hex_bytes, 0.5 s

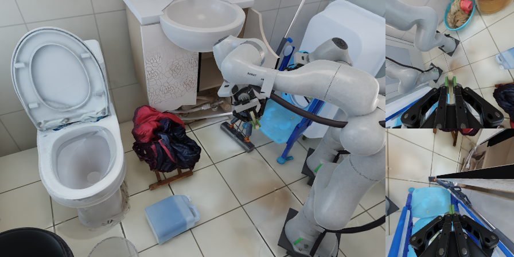R 486 804 1107, -39 87 31, -56 -49 67, 0. L 272 716 731, 46 82 -33, -88 46 -10, 14. Camera 1295, 3 72 70, 100 -4 0

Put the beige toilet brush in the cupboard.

80880380780C8047FFFFF74B82781882C7967BBFFF
